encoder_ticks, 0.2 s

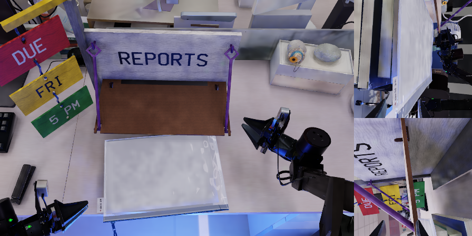R joints -19 97 35 54 -64 86, 395 -267 149, 69 72 -10, -11 -3 -99, 27. L joints 16 56 19 -18 73 -29, 209 190 125, 41 -88 -25, 3 -26 96, 30. Camera 6 -6 899, 49 -7 -87, -10 -99 3
1827,3154,2446,2667,1317,3026,27,2234,2686,2260,1845,2876,1721,30

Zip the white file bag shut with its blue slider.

1833,2961,2350,2523,1387,2993,28,2216,2703,2182,1977,2957,1630,30
